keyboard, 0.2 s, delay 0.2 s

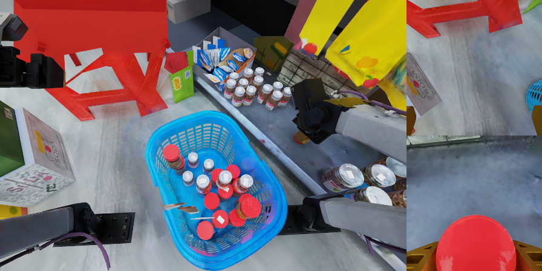R 379 461 299, 59 71 37, 54 -2 -84, 51. L -355 259 275, -2 88 47, 100 1 3, 93. Camera 694, 2 87 49, 100 -2 0

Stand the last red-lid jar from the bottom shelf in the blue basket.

R> a24 r6 s9 k1 x41
